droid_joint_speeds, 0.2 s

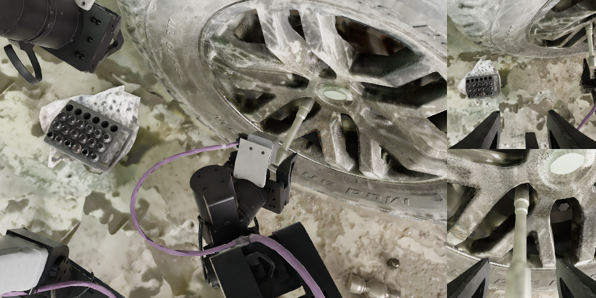R joints 55 127 47 49 52 7, 361 47 352, 95 -2 -32, 7 -95 29, 50. L joints 12 74 91 -79 7 11, 275 269 632, 48 -1 -88, -2 -100 0, 35. Camera 68 -33 1138, 30 19 -93, 54 -84 0

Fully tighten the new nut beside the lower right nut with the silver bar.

[0.13, 0.38, 0.22, 0.29, 0.43, -1.03, 0.44, 0.00, 0.00, 0.00, 0.00, 0.00, 0.00, 0.60]
